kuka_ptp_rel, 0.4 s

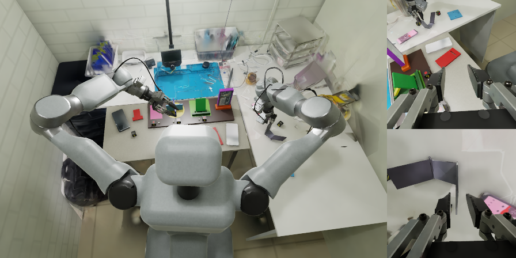R joints -114 -50 54 87 9 17 -66, 487 -429 67, 0 -34 -94, 68 69 -25, 27. L joints 112 42 -66 -91 -80 -16 67, 430 90 226, -17 -79 -59, -96 27 -9, 33. Camera -187 -14 1140, 50 1 -87, 4 -100 1

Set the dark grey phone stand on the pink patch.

R: PTP_REL {A1 -0.84, A2 -0.92, A3 -1.87, A4 -0.50, A5 0.04, A6 -0.10, A7 2.55}
R: GRIP(25.6)
L: GRIP(34.4)
